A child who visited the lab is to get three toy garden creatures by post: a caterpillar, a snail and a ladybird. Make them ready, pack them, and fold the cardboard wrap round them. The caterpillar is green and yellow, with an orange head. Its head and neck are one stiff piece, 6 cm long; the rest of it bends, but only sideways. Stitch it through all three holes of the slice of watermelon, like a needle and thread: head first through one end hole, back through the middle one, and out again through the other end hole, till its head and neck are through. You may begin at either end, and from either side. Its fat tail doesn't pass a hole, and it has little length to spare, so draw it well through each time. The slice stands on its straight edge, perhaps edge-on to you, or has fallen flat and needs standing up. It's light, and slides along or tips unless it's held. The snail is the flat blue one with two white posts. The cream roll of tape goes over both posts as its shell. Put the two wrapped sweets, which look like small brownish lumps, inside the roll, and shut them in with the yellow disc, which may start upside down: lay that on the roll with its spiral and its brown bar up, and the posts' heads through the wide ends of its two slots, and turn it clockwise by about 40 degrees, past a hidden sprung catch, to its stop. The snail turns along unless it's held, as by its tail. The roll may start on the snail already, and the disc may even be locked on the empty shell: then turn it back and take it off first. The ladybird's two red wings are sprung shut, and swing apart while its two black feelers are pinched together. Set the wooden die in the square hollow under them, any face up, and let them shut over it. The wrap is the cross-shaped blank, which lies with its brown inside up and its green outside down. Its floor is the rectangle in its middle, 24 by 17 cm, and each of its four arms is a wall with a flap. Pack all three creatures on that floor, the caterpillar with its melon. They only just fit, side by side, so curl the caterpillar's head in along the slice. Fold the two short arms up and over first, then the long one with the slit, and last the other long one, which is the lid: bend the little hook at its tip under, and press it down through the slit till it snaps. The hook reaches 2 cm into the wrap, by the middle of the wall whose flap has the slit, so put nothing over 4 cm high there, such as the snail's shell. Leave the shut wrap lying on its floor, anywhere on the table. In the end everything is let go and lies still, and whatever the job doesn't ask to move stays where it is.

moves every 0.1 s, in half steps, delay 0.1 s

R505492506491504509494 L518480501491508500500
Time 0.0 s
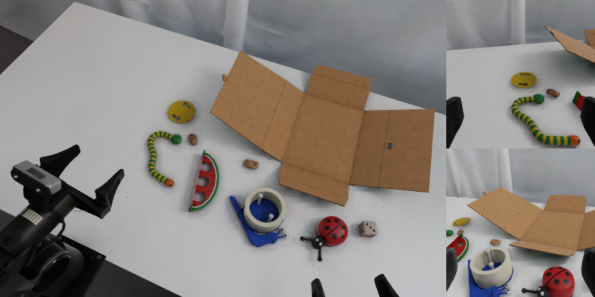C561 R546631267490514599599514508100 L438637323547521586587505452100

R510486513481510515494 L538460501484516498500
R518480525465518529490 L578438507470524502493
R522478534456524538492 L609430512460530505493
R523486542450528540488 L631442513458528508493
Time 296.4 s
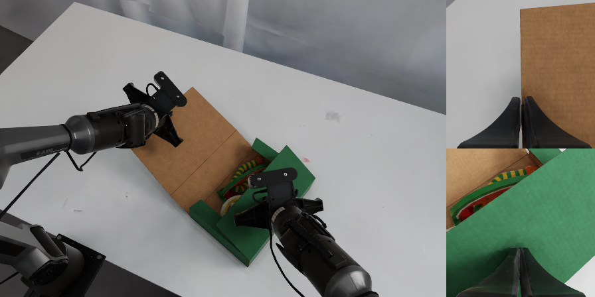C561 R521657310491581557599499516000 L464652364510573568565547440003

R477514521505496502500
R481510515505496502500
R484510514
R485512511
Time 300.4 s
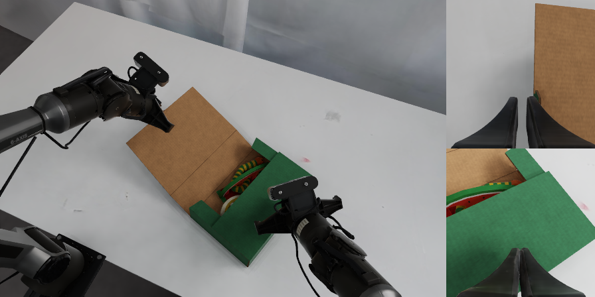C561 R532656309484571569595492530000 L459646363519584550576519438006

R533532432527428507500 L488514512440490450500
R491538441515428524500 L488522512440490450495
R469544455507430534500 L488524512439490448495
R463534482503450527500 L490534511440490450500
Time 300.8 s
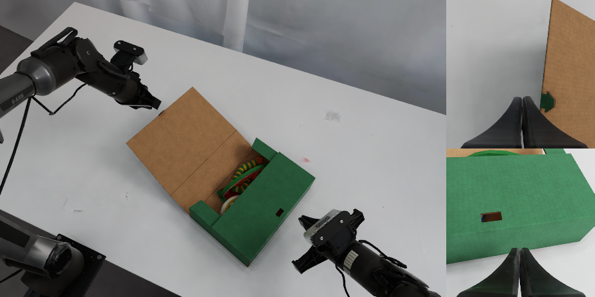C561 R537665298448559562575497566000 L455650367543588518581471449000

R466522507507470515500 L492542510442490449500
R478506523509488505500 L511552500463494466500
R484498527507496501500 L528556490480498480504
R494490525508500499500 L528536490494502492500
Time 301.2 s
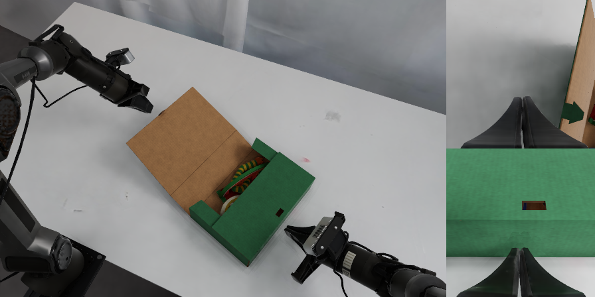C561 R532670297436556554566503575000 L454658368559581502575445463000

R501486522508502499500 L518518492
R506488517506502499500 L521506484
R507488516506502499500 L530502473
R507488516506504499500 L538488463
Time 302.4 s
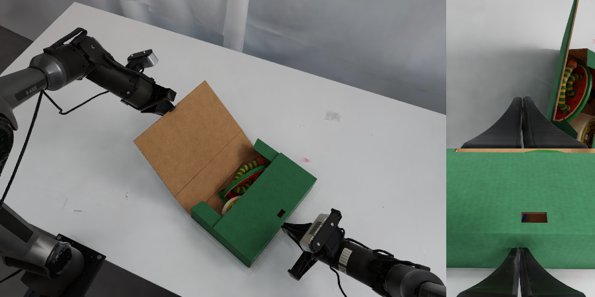C561 R531670298436555554566502575000 L473646356561579504574444463000

R506488513506502499500 L559462427493504499500
R506488513506502499500 L559472427494502501500
R506488513506502499500 L560480429
R505490511 L559488432
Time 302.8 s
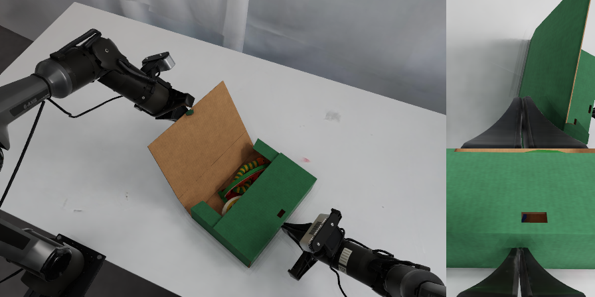C561 R531670299436555554566502575000 L482640347562579500573443463000

R504490509 L559494436
R503492507 L559502436
R501492506 L560506438
R501492506 L560506438
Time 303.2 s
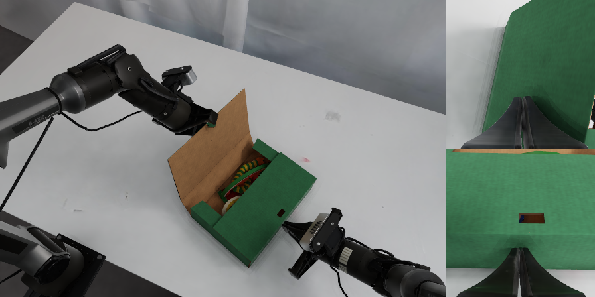C561 R531670299437555555566501575000 L493640337561579500574443463000

R501492506 L562502437499498498500
R502492505 L561506435
R502492505 L559510436
R501492506 L556524440
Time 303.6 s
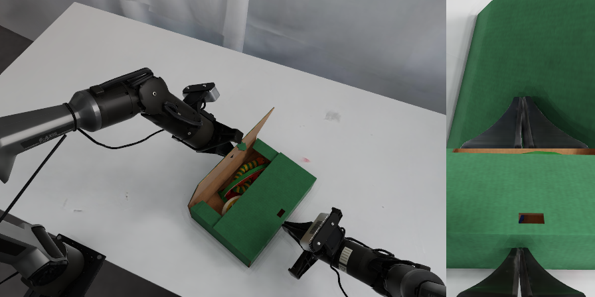C561 R531670299437555555566501575000 L503641327561579500573443463000

R501492506 L555536442
R501492506 L549554447
R502492505 L545566453
R502492505 L537568459
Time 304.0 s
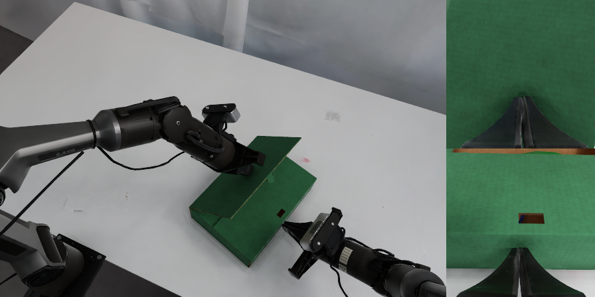C561 R531670299437555555566501575000 L513646319562579501573443463000

R501492506 L530564465
R500494504 L530546465
R500494504 L531532462
R502494504 L528524461
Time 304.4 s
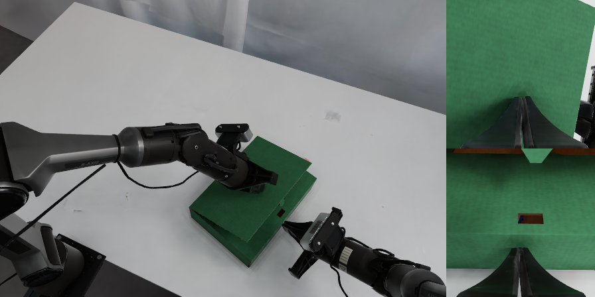C561 R531669299437555555566501575000 L519653314562578501573443463000

R502494504 L526518466
R500494504 L524514471
R500494504 L523514474
R500494504 L517510484
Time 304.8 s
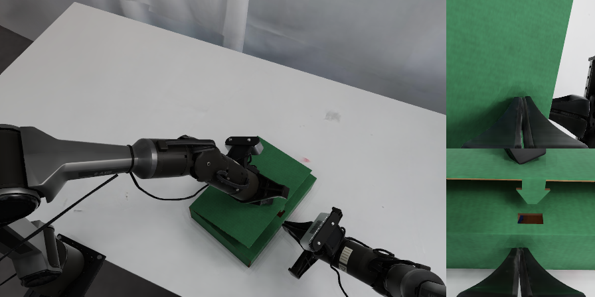C561 R531669299437555555566501575000 L524656308561579500574443464000

R501494502 L507506492
R501494502 L504504498
R499494503 L502504499
R499494503 L502504499
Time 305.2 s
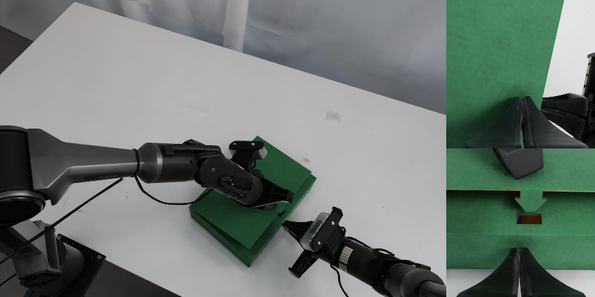C561 R531669300437554555566501575000 L525657307561579500574443464000

R499494503
R501494502
R501494502
R500496500
R498496501
R498496501
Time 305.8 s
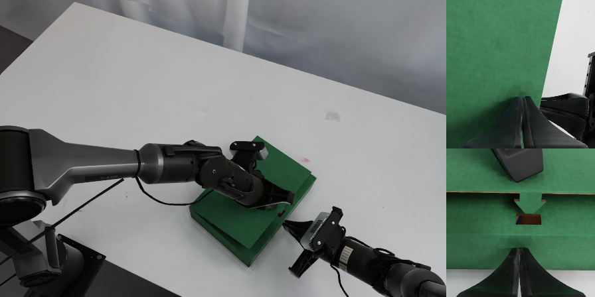C561 R531669300437554555566500575000 L525657307561579500574443463000

R500496500
R500496500
R500496500
R498496501
R498496501 L500508500
R500496500 L500516500
R500496500 L500522500
R500496500 L497526499
R498496501 L495528498
R498496501 L495530498
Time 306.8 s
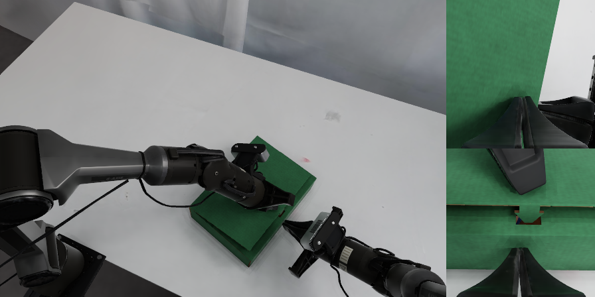C561 R531669300437554555566500575000 L526659307562579501573443463000

R500496500 L493528499
R500496500 L491526500
R498496501 L489530500
R498496501 L486536502
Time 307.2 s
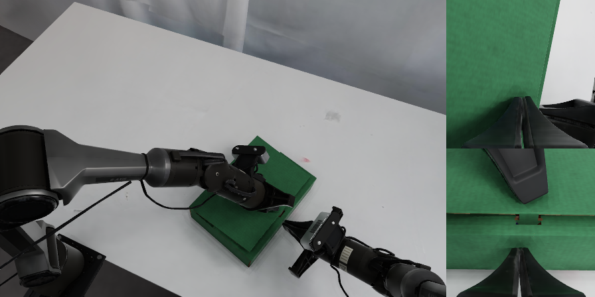C561 R531669300437554555566500575000 L527661308563577501572442463000

R500496500 L483540501496500506500
R500496500 L483542501496500506500
L482536499496500506500
L479536498496498506500
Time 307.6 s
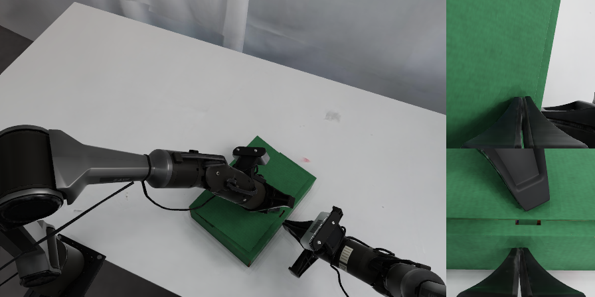C561 R531669300437554555566500575000 L527662308565576501571441462000

L479536498495498509500
L479534498495500509500
L477534497496500511500
L477536497496500511500
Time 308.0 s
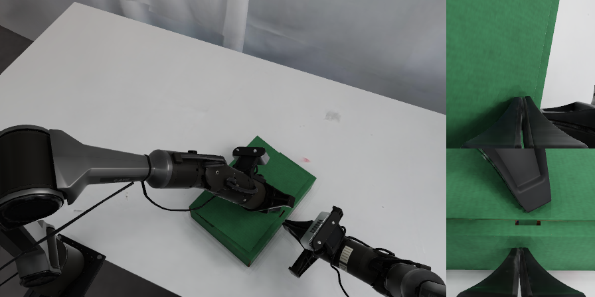C561 R531669300437554556566500575000 L528662308565576501571440463000

L477534497496498511500
L477534497496500511500
L479536496496500511500
L477534497496500511500
L477534497496500511500
L479534498496500511500
L479534496496500511500
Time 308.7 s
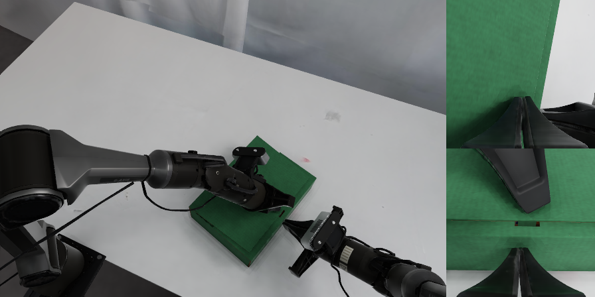C561 R531669300437554556566500575000 L528662308565576502571440463000

L477534497496500511500
L479534496496500511500
L479534496496502511500
L477534497496502511500
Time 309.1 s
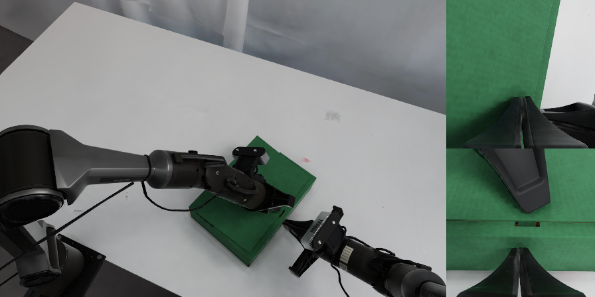C561 R531669300437554556566500575000 L528662308565576502571440463000

L500500500500500500500
hold
L498504501
L497504503
R512488492 L497486503
R521476484 L497470503
R552468494502514490500 L494442507
R576468503503528481500 L493414510
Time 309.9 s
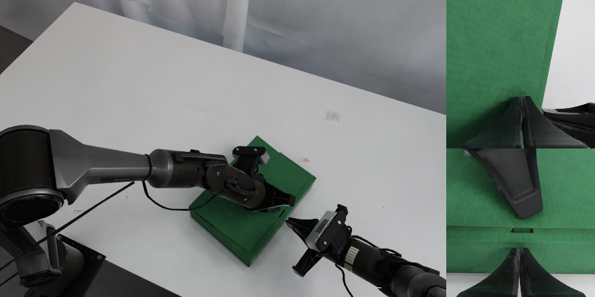C561 R534663300437551559567497574000 L527661308563578501573442464000

R607470522505548472500 L461408540510496498500
R629474534507560466500 L425418573519492498500
R647470528504572465500 L393436594524488500500
R655464518505578467500 L374452596526488504500
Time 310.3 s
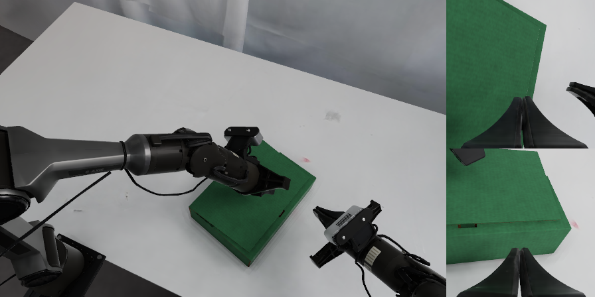C561 R548656304460554574581483556000 L521649315564577507573443462000

R657462493501580473500 L363462586527488507500
R654462472496582477500 L358466579529490511500
R646464443492584486500 L353470568530488513500
R636468421489584494500 L347476560529488515500
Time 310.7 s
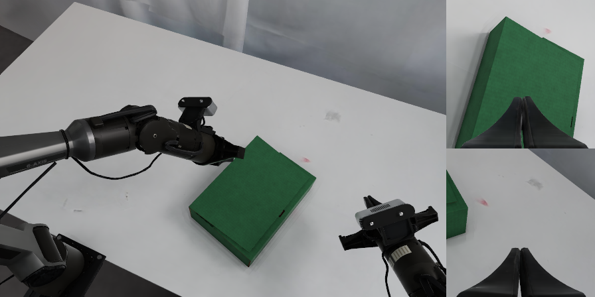C561 R575646304508552585594467512000 L496643332558577526579453461000

R613482394485582507500 L342482545530488517500
R592492377483580516500 L338488536529486520500
R552508362482576532500 L337494523528486523500
R522520354480572544500 L335500513527484525500
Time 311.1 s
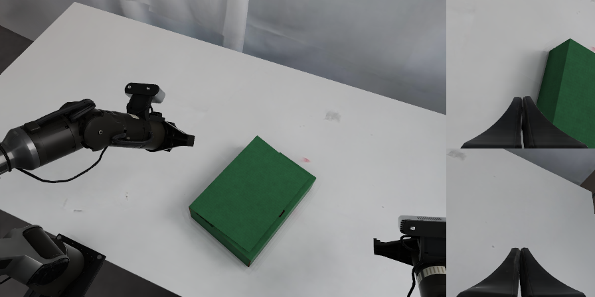C561 R589640291537555574592469477000 L474641338549577540586466461000

R484532371481554550500 L337508499526484528500
R458540392484538553500 L337514488525482531500
R452538423487522543500 L359516480520484530500
R455532444489512534500 L380518477515484528500
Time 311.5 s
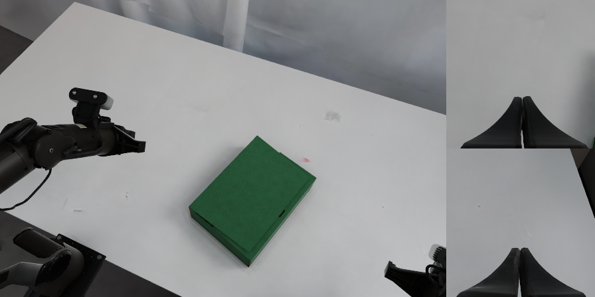C561 R586642271541570559586493449000 L444643339530577557594486469000

R466526463489506525500 L413514478510488522500
R476522471490504518500 L435512481507492516500
R484518479492504510500 L457508487505494511500
R491516484492502506500 L471506489505496506500
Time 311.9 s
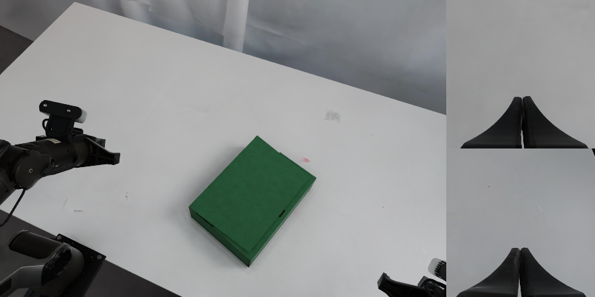C561 R583643268536574557585499447000 L433645336520577561596497473000

R496516486492502506500 L482502490
R496514486491500504500 L489500494
R496514486491500504500 L492498497
R497514488491502504500 L494498496
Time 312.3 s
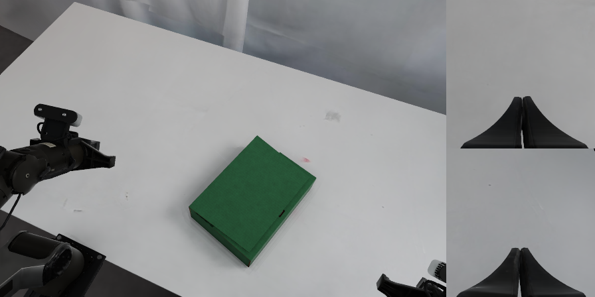C561 R582643267536574557585500447000 L431645336517576562597499474000

R497514488491502504500 L496498495
R495514489491502504500 L496498495
R497514488491500504500 L496498495
R497514488491500504500 L498500495
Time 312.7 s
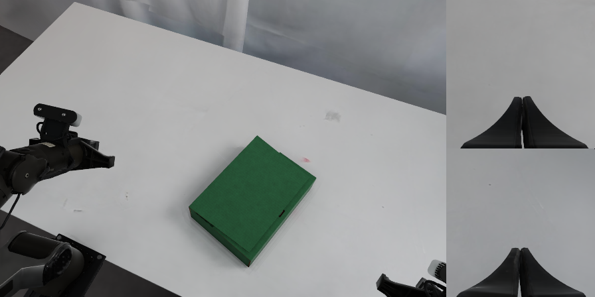C561 R582643267536574557584501447000 L430645336517576562597500474000

R497512488493500503500 L498500495
R497512488493500503500 L498498495
R497514488491502504500 L497498497
R497514488491502504500 L497498497
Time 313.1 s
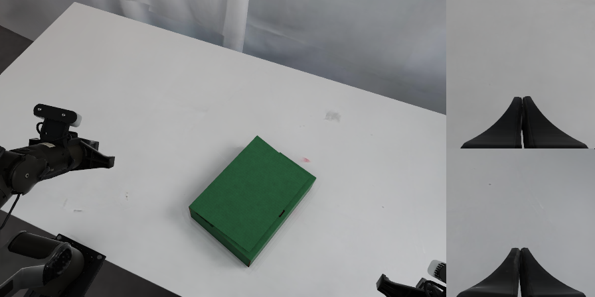C561 R582643267536574557585500447000 L430645336517576562597500474000

R497514488493502503500 L498498496
R497512488493500503500 L498498496
R497514488490500502500 L498498496
R498512490490500502500 L497498497
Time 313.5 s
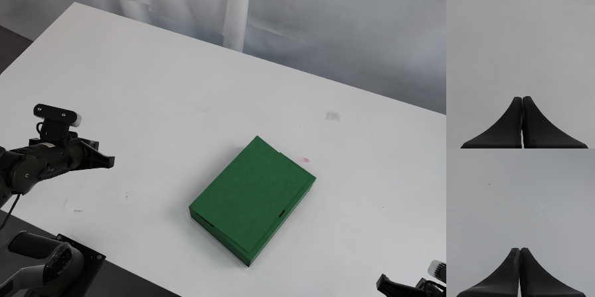C561 R582644267536574557585500447000 L430645336517576562597500474000

R498512490493500503500 L497498497
R497512488493500503500 L497498497
R497512488493500503500 L498498496
R498512490493502503500 L498498496
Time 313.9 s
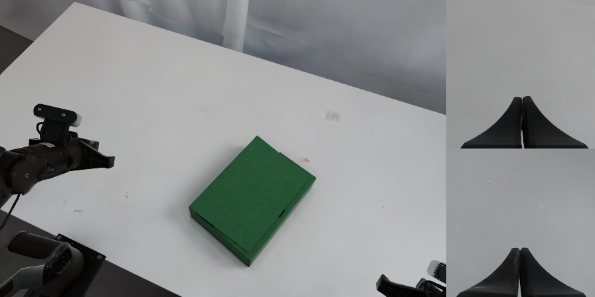C561 R582644267535574557585500447000 L430645336517576562597500474000

R498512490491502504500 L498498496
R497512488493502503540 L497498497502500499540
R497512488493500503540 L497498497502500499540
R497512488493500503540 L498498496502500499540
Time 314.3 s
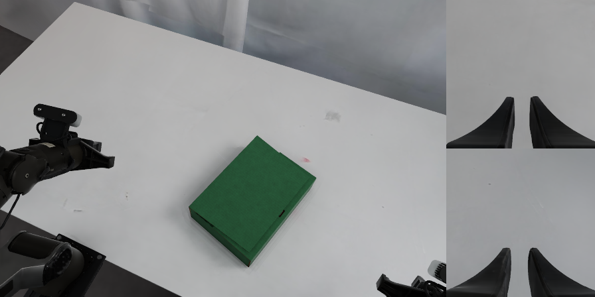C561 R582644267536574557584501446024 L430645336517576562596500474022

R498512490491500504540 L498498496502498499540
R498512490491500504533 L498498496501498497534
R497512488493500503516 L498498496501498497517
R498510490493500503500 L498498496
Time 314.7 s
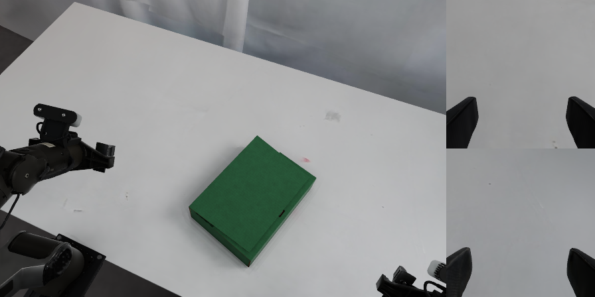C561 R582644267535574557585500447079 L430645336517576562596500474079

R498512490493502503500 L498498496
R498512490493502503500 L498498496
R496512491493502503500 L498498496
R498512490493500503500 L498498496
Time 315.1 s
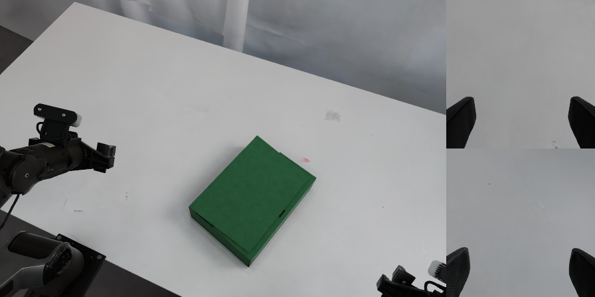C561 R582644267535574557585501447080 L430645336517576562596500473079

R498512490492500501500 L498498496
R498512490492500501500 L498498496
R497512488493502503500 L498498496
R498512490493502503500 L498498496
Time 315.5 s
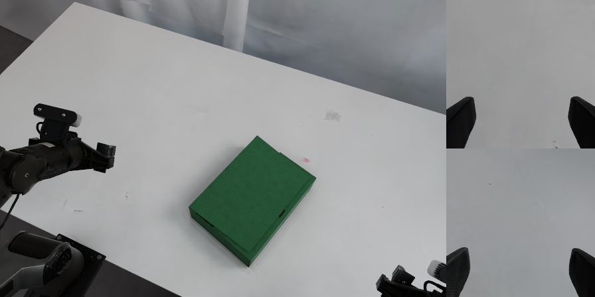C561 R582644267535574557585501447080 L430645336517576562596500474079

R498512490491500504500 L500498496
R498512490490500502500 L500498496
R497512488492500501500 L500500496
R500510489493500503500 L498500496
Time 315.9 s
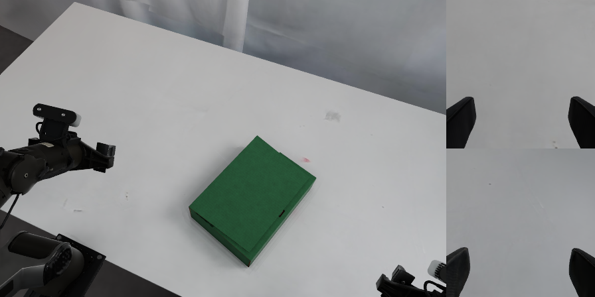C561 R582644267535574557585501447080 L430645336517576562596500474079

R500512489493500503500 L498500496
R498512490492500501500 L498500496
R496512491493500503500 L498500496
R498512490493502503500 L498500496
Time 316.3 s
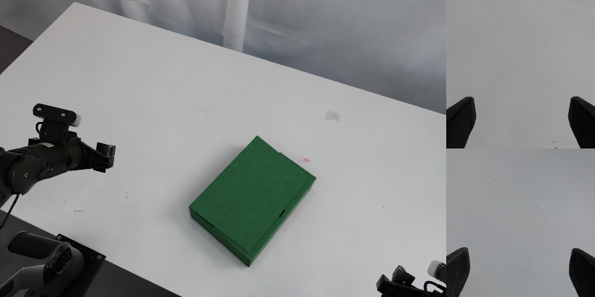C561 R582644267535574557585500447080 L430645336517576562596500474079

R498512490493502503500 L498500496
R498512490493502503500 L498500496
R498512490493500503500
R498512490492500501500
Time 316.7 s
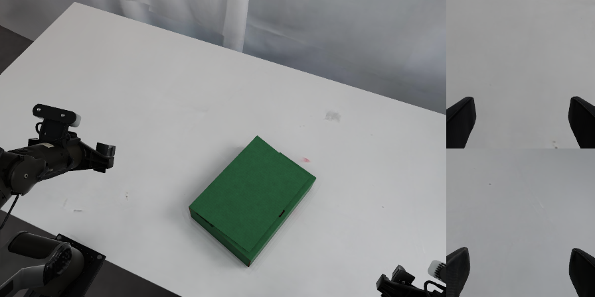C561 R582644267535574557584501446080 L430645336517576563596500474079

R498512490492500501500
R498512490493502503500
R498512490491500504500
R498512490490500502500
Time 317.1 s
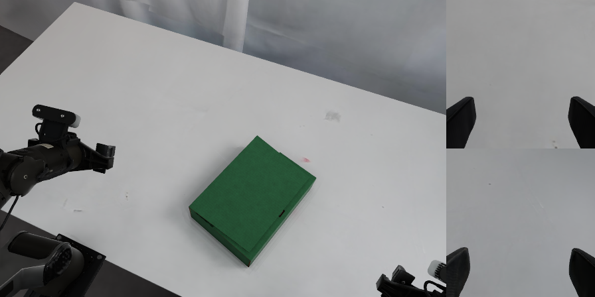C561 R582644267536574557584501446080 L430645335517576563596500474079

R498512490492500501500
R498510490493500503500
R499510487493500503500
R498512490493500503500
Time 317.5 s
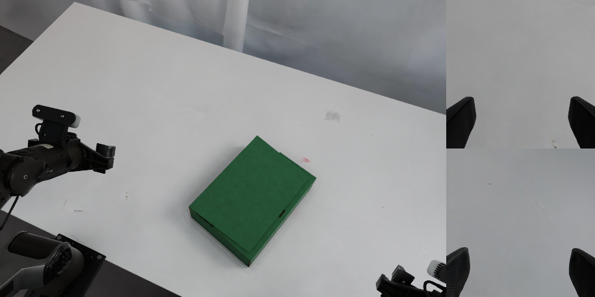C561 R582644267536574557585500447080 L430645335517576563596500474079

R498512490493502503500
R498512490493502503500
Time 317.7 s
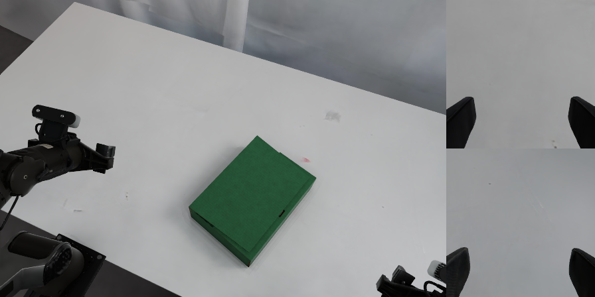C561 R582644267535574557585500447080 L430645335517576563597500474079

done
